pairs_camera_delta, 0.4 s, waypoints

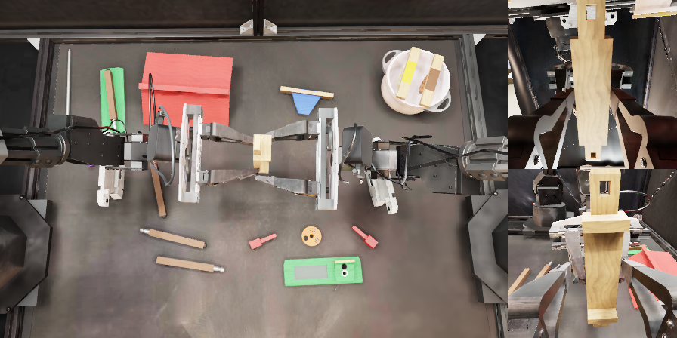R 15 -15 561, -100 -2 2, 2 -99 13, 51. L -3 -20 584, 100 4 -3, 5 -99 13, 35. Camera 705, -1 -20 -98

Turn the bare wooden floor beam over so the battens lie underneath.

R: position x=+13 y=-1 z=-2 rotation rx=-0.1 ry=-0.1 rz=+0.5 grip=+1 | L: position x=+1 y=+3 z=+0 rotation rx=+0.0 ry=+0.0 rz=+0.1 grip=-35
